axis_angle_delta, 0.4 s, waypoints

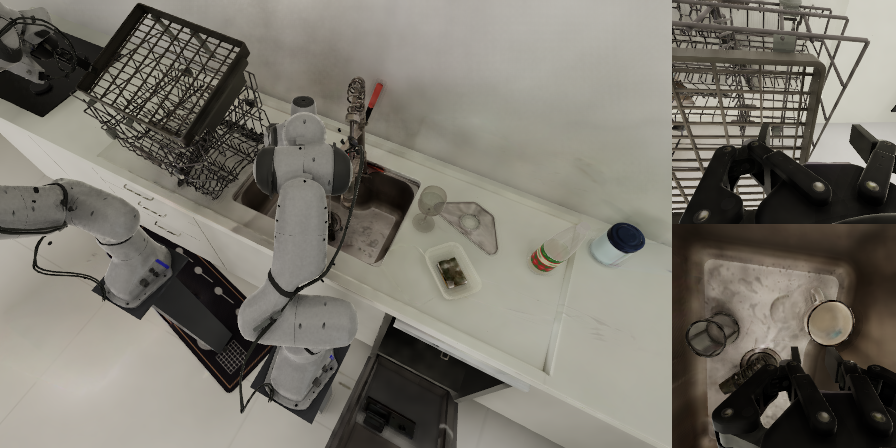R 610 62 220, 1 7 -100, 99 10 2, 36. L 352 653 638, 49 2 -87, 0 100 2, 89. Camera -160 -481 1370, 45 24 -86, 47 -88 0

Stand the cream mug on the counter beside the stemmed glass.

right position: 1.8 1.8 -13.6; rotation: -0.57 -0.04 -0.82 8.0; gripper: 3.5
